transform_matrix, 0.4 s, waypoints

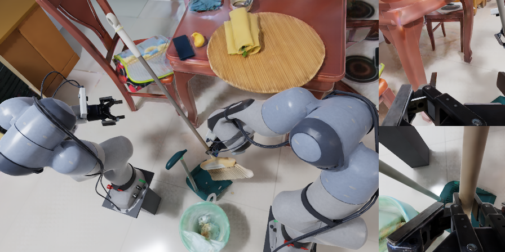R 240 37 436, -20 57 -79, 97 -2 -26, 19. L 272 453 629, 52 -80 -29, -85 -52 -11, 82. Camera -182 -162 1498, 43 27 -86, 30 -94 -15
right matrix: 0.167 0.965 -0.201 0.240 0.819 -0.022 0.573 0.037 0.549 -0.260 -0.794 0.436; gripper: 0.019
left matrix: 0.061 -0.850 0.523 0.272 -0.299 -0.515 -0.803 0.453 0.952 -0.107 -0.286 0.629; gripper: 0.082

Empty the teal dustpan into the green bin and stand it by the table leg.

right matrix: 0.014 0.915 -0.404 0.192 0.703 0.279 0.655 -0.072 0.712 -0.293 -0.639 0.411; gripper: 0.000
left matrix: -0.033 -0.961 0.273 0.276 -0.362 -0.243 -0.900 0.379 0.932 -0.129 -0.340 0.540; gripper: 0.088
